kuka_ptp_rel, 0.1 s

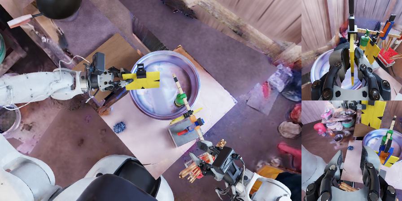R joints -24 -8 31 -123 11 -40 28, 329 -108 403, 10 96 -25, 97 -15 -17, 38. L joints -41 -18 71 -110 13 -20 44, 436 203 344, 58 -81 2, -81 -58 12, 6. Camera 236 -1 1176, 19 12 -97, 51 -86 0

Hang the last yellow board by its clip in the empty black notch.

R: PTP_REL {A1 -0.37, A2 1.21, A3 -0.19, A4 -0.47, A5 -0.62, A6 -0.06, A7 -0.76}
R: GRIP(38.4)
L: PTP_REL {A1 0.94, A2 -0.59, A3 -0.50, A4 -0.01, A5 -0.47, A6 1.22, A7 0.24}
L: GRIP(0.0)
